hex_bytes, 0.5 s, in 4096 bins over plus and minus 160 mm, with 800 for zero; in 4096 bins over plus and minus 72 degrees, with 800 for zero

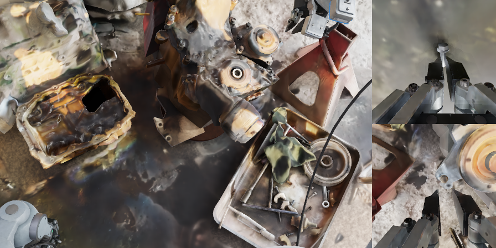R 266 826 623, -24 96 16, -96 -26 13, 17. L -368 1174 151, 0 100 0, 15 0 99, 6. Camera 1195, 0 92 40, 100 0 0

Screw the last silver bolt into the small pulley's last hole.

81780E8057FB80C6C1D5C7468C15C578E801896FFF
